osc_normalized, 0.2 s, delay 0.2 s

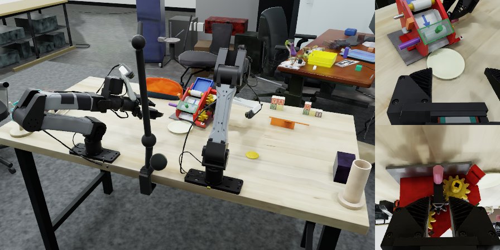R 411 -117 71, 5 59 -81, -98 17 6, 32. L 227 78 131, 68 -66 -32, -70 -72 2, 93. Camera -879 -484 740, 81 31 -49, 36 -93 0

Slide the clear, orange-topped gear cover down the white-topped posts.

[-0.004, -0.203, 0.037, -0.062, -0.144, 0.108, 0.32, 0.000, 0.000, 0.000, 0.000, 0.000, 0.000, -1.00]
